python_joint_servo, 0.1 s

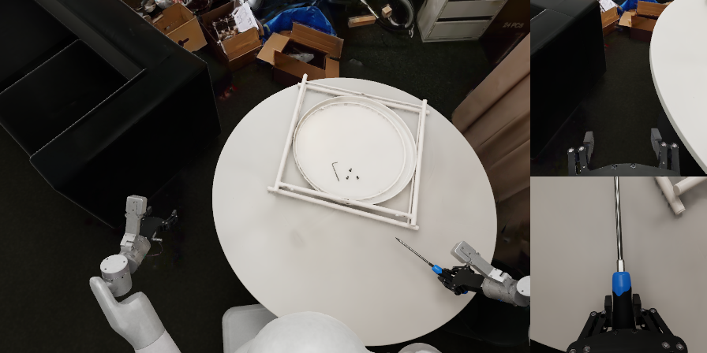R joints -73 48 59 -105 18 17 65, 188 -496 79, 33 29 -90, 66 -75 -1, 24. L joints 3 9 -25 -115 21 53 -58, 457 326 136, 77 -23 -59, -26 -97 4, 71. Camera 128 49 1113, 39 -4 -92, -11 -99 0
right.servo_j([-1.269, 0.833, 1.022, -1.827, 0.307, 0.291, 1.130])
right.gripper.move(0.024)
left.servo_j([0.049, 0.165, -0.442, -2.000, 0.373, 0.918, -1.020])
left.gripper.move(0.071)

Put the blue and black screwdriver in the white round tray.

right.servo_j([-1.238, 0.838, 1.039, -1.883, 0.347, 0.403, 1.087])
right.gripper.move(0.000)
